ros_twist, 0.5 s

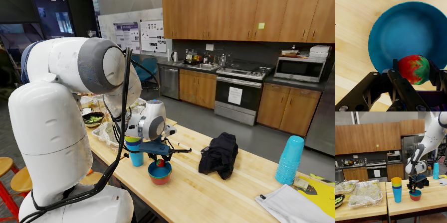R 437 87 75, -1 0 -100, -27 96 0, 44. Camera -103 -337 706, 74 50 -45, 53 -84 -6

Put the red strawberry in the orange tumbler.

twist: {linear: {x: 0.004, y: 0.055, z: 0.266}, angular: {x: 0.00, y: 0.00, z: 0.00}}
gripper: {position: 0.004}
